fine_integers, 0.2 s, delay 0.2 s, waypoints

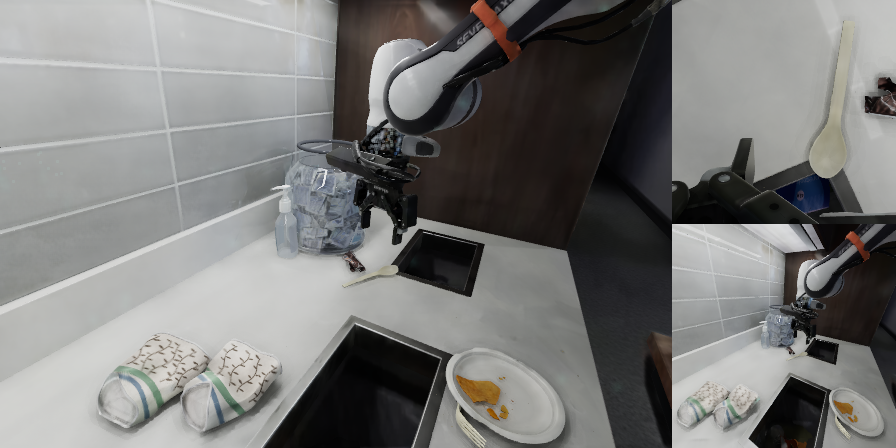R 625 -60 115, -1 2 -100, 93 -37 -2, 88. Camera 395 498 399, 47 -79 -40, -85 -53 5
62453,-6013,11535,-25800,-17515,13,8840

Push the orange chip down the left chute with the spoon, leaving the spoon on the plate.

64137,-6409,10766,-26483,-16825,58,8840
